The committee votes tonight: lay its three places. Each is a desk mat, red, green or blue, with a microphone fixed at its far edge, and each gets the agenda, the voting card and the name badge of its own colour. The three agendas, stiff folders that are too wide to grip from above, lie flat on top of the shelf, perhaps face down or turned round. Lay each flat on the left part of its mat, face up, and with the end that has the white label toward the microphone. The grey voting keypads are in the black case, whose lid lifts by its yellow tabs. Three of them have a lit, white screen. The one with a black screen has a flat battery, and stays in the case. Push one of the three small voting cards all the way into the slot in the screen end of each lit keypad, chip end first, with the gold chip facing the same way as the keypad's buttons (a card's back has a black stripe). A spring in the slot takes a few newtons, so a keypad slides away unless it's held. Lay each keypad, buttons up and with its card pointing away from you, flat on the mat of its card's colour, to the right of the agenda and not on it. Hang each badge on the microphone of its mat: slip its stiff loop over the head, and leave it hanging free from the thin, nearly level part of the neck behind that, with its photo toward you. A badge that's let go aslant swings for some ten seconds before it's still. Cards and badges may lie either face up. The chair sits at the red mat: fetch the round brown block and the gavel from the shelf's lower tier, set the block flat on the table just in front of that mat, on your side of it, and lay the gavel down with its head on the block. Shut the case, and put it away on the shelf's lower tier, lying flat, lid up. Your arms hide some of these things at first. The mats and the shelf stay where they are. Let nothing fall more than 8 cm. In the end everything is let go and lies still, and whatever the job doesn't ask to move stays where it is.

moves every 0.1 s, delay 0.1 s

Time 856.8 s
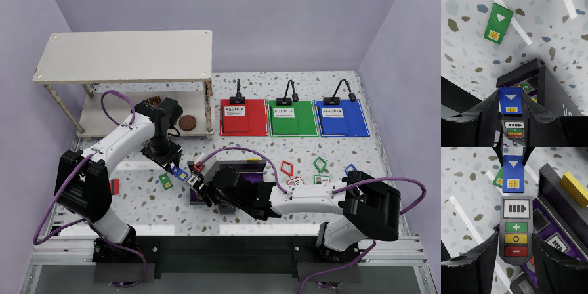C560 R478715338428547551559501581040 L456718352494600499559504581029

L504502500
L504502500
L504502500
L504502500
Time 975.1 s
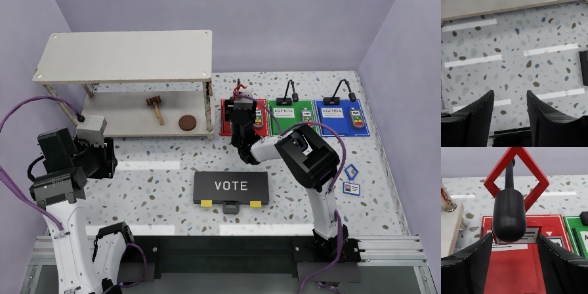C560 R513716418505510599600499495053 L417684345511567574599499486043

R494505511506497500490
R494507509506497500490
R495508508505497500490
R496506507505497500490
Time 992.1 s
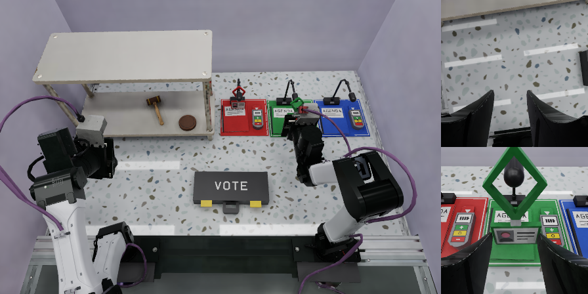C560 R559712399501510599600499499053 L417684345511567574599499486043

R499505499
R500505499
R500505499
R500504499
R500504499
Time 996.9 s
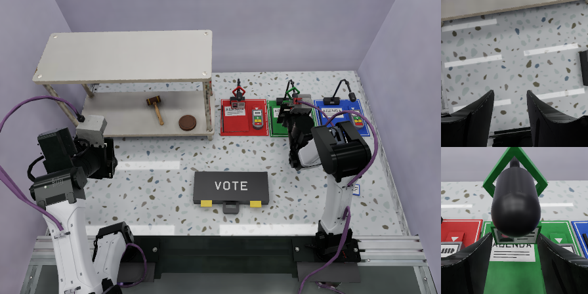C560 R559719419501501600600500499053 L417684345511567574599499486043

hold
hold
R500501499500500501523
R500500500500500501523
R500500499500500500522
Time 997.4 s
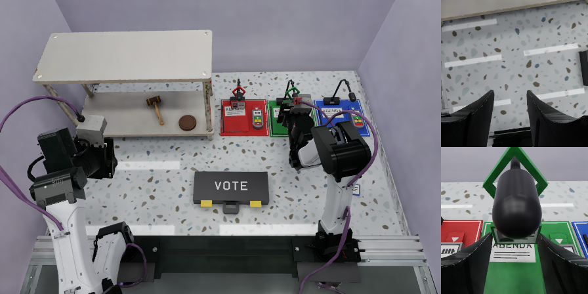C560 R559719419501500600600500499073 L417684345511567574599499486043

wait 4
R500500495
R500500490
R501496476495500500500
R502492462491500500500
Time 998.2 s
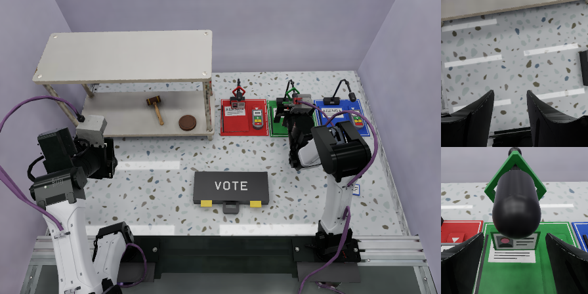C560 R559720418501501600600500499075 L417684345511567574599499486043

R502486453487501500500
R500483451485501501500
R499496459484501501500
R507521462477502499500
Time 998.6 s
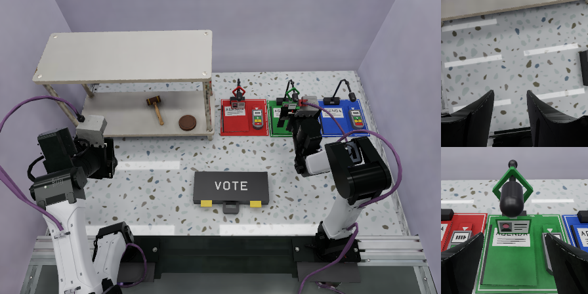C560 R559707406500505600600501500075 L417684345511567574599499486043

R515539464470503498500
R524550465465504497500
R531549466464506497500
R536545468465507498500
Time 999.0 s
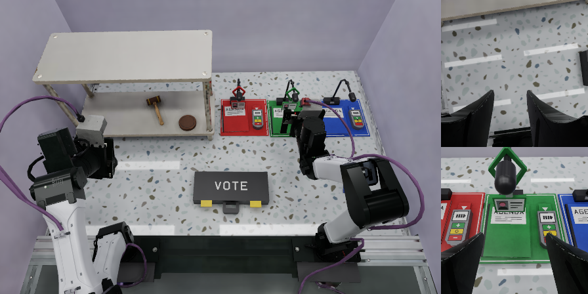C560 R564714399503527596600499497075 L417684345511567574599499486043

R535539470465506499500
R534531468467506501500
R535526465468506502500
R534523461468506503500
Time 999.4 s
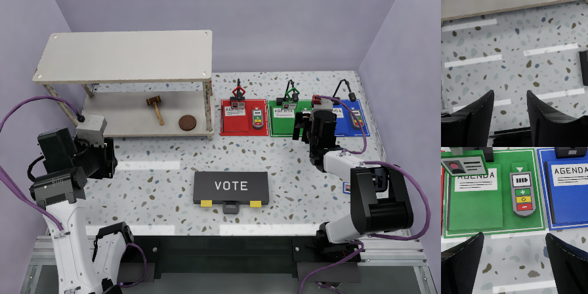C560 R576722393511553584599497489075 L417684345511567574599499486043

R534522458468505503500
R532519454468505504500
R531518451468504504500
R519515459474502503500
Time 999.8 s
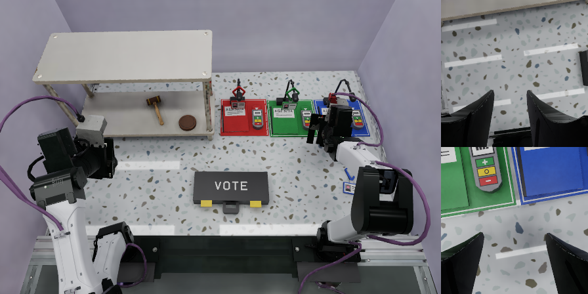C560 R588725385515572568598497481075 L417684345511567574599499486043

R517515456474501504500
R517516453472501505500
R513514460476500504500
R516512456475501505500
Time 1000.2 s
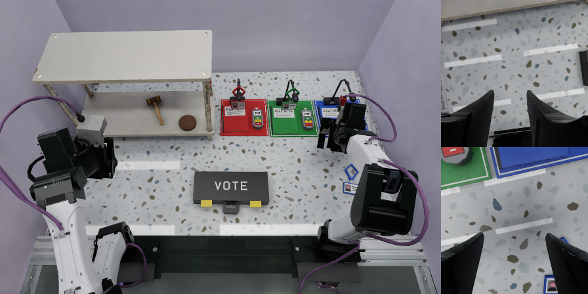C560 R596727376515584553597497477075 L417684345511567574599499486043

R514512451473500506500
R509510458477500506500
R511509453475500506500
R508508450475499507500
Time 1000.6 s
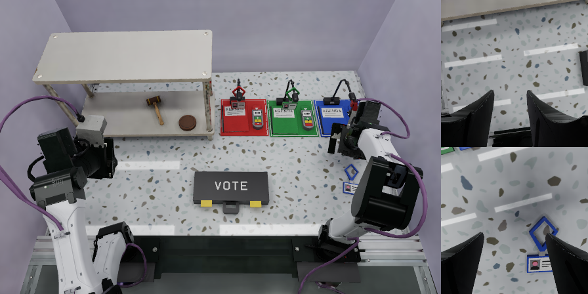C560 R601729368513592538597497474075 L417684345511567574599499486043

R505506456477498507500
R505506456478498507500
R501505458479497507500
R499504459480496507500
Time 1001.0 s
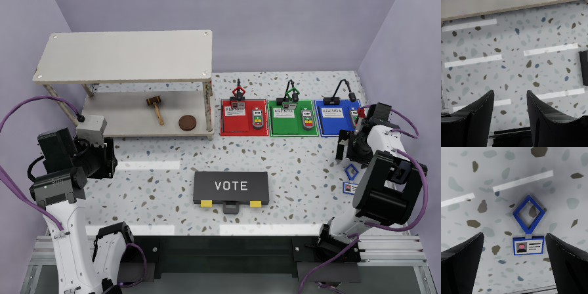C560 R605731360509597523597497474075 L417684345511567574599499486043

R498503462482496507500
R497501468485497506500
R495501471486497506500
R494500474487497505500
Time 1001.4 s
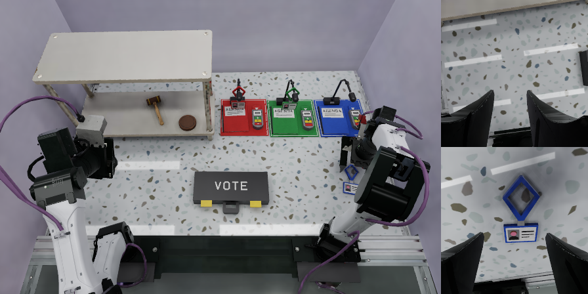C560 R607732354506599513597498476075 L417684345511567574599499486043

R495500475487497505500
R496500474487497505500
R496499474487498505500
R496499474488498505500
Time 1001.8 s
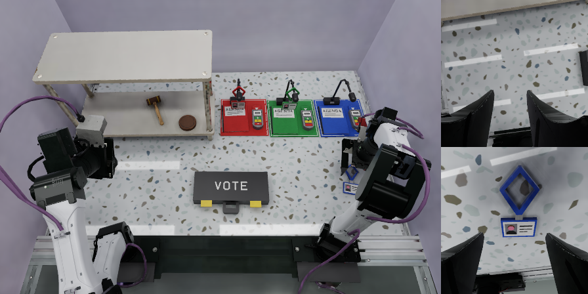C560 R607732351503600508598499478075 L417684345511567574599499486043

R495498477489498504500
R494498480491498504500
R494498483492498503500
R494498484492499503500
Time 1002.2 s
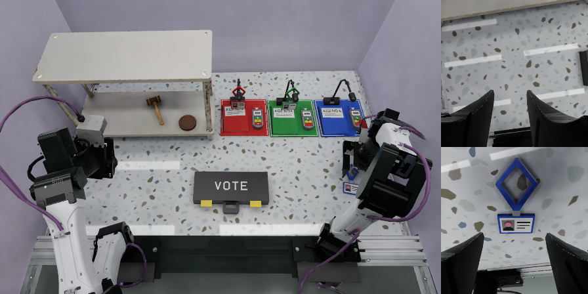C560 R607732350502600506598499479075 L417684345511567574599499486043

R494498484492499503500
R494498484492499503500
R495498485493499503500
R496499487494499502500
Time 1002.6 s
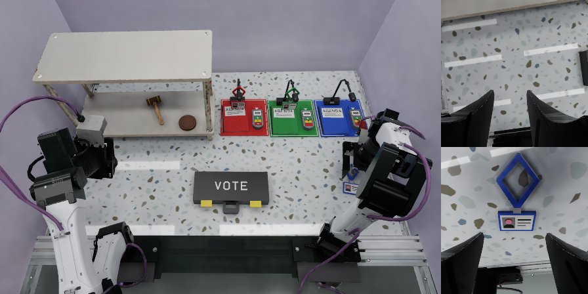C560 R607732348501600503598500480075 L417684345511567574599499486043

R497499491496500501500
R498500495
hold
hold
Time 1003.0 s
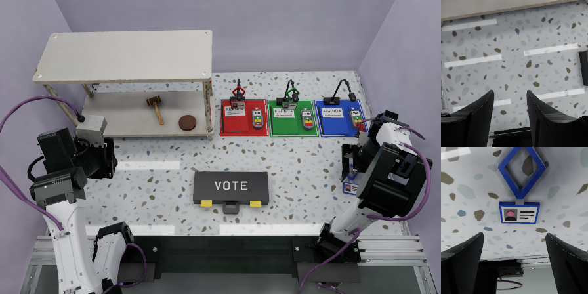C560 R606732346499600499598501480075 L417684345511567574599499486043

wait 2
R501506500
R502511499
R502517497
R502521495
R501522494
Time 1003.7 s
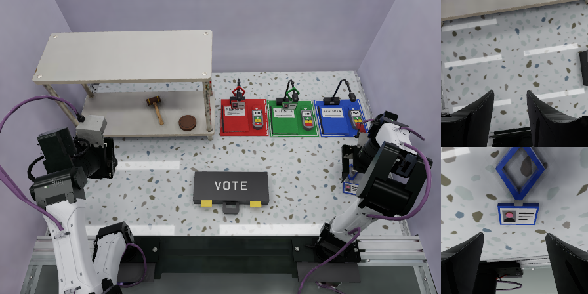C560 R606734345499600498598501479075 L417684345511567574599499486043

R502518497
R502515499
R502514499
R501515498
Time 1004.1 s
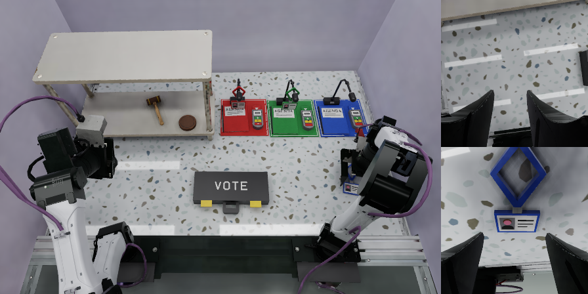C560 R606737344499600498598501479075 L417684345511567574599499486043

R500515497
R500514498
R500513498
R500511499
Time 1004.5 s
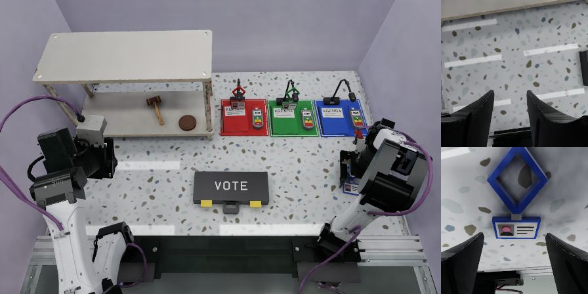C560 R606740344499600498598501479075 L417684345511567574599499486043

R500509498
R500507498
R500506497
R499506497
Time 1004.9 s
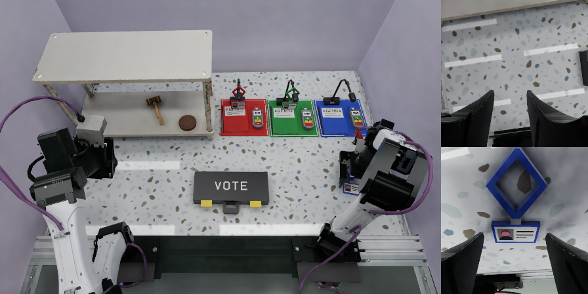C560 R607741345499600499598500479075 L417684345511567574599499486043

R499506497
R499505497
R500503499
hold
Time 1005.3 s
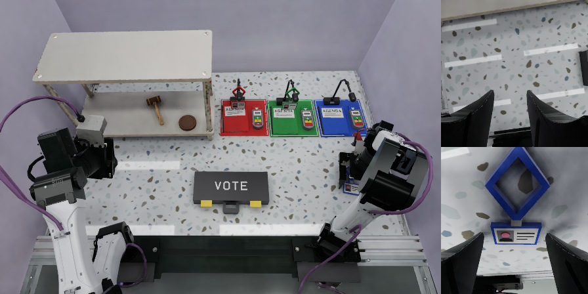C560 R606742344499600499598501479075 L417684345511567574599499486043

hold
R500501500500500500460 L502508510501504504500
R500501500500500500460 L504517519502507507500
R500497500500500501460 L510526528502511509512
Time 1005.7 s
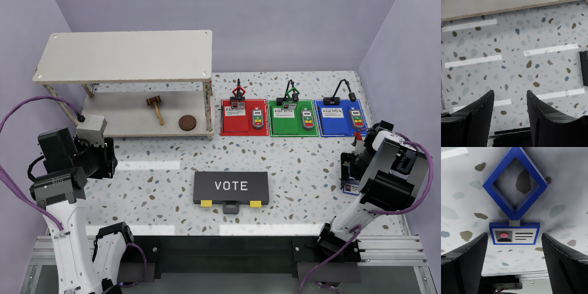C560 R607742344500600498598499479053 L418685346512567573599501483043

R499493500501500501460 L514529534503512510512
R499489500501500501460 L515526538504512510509
R498481501501500501460 L518523539505511509510
R498474503 L521521538506510507510
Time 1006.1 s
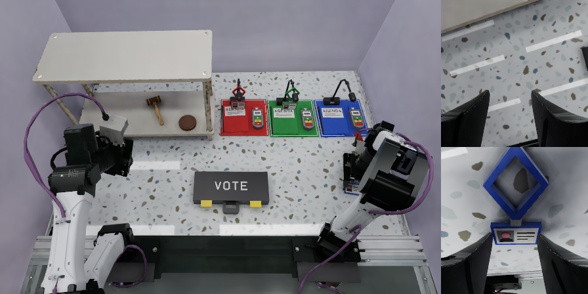C560 R607742343500600498598500479053 L425696354519569570595506468056

R498466504 L524519536506511506507
R500468506504500500490 L517512528506507504500
R498470509507500499490 L519510527506506502509
R496472511509499499490 L522511528505507501509
